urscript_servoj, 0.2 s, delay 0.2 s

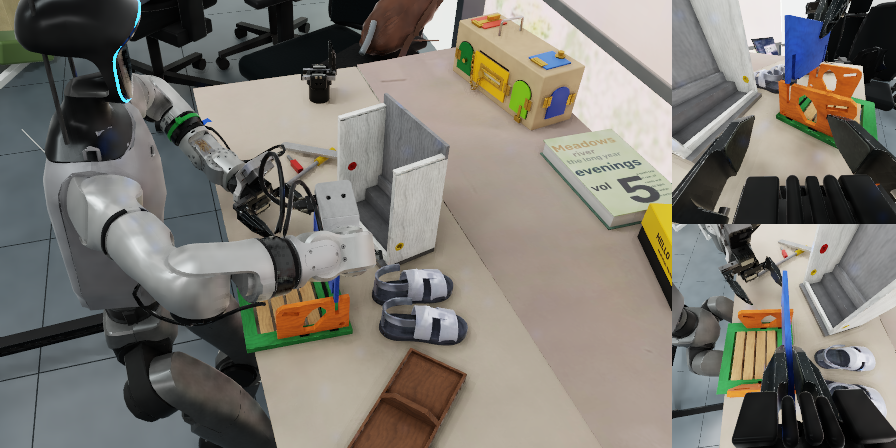R joints -83 -77 85 9 59 3 66, 287 -114 134, -3 75 -66, 100 1 -2, 6. L joints -20 62 -60 -19 -44 -17 0, 247 33 65, 57 -80 -16, -81 -58 1, 79. Camera 159 -756 767, 16 73 -67, 98 -21 0
servoj([-1.4441, -1.3454, 1.4779, 0.1568, 1.0363, 0.0524, 1.1467]) # right
rq_move(236) # right
servoj([-0.3412, 1.0855, -1.0540, -0.3352, -0.7740, -0.2967, -0.0006]) # left
rq_move(3) # left

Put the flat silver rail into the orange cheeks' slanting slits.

servoj([-1.4151, -1.3202, 1.4900, 0.1728, 1.0128, 0.0200, 1.1217]) # right
rq_move(255) # right
rq_move(0) # left
